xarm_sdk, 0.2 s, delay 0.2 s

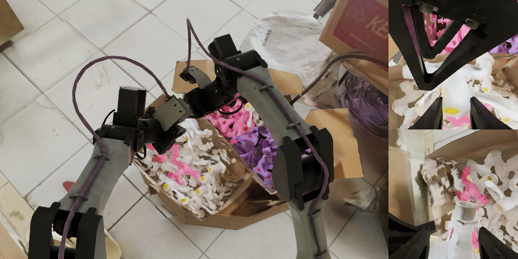R 423 50 507, -8 65 -76, 56 -60 -57, 43. L 376 75 510, 39 -61 -69, -82 -57 4, 23. Camera 10 50 1299, 42 -2 -91, -2 -100 1
right.set_servo_cartesian([422.8, 49.7, 506.7, -143.2, -18.3, 29.6])
right.set_gripper_position(405)
left.set_servo_cartesian([375.6, 75.0, 510.4, 176.5, -46.3, -52.9])
left.set_gripper_position(216)

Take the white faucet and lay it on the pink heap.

right.set_servo_cartesian([424.6, 49.7, 496.6, -144.5, -18.2, 29.6])
right.set_gripper_position(415)
left.set_servo_cartesian([378.0, 71.7, 516.1, 177.1, -47.5, -53.8])
left.set_gripper_position(0)
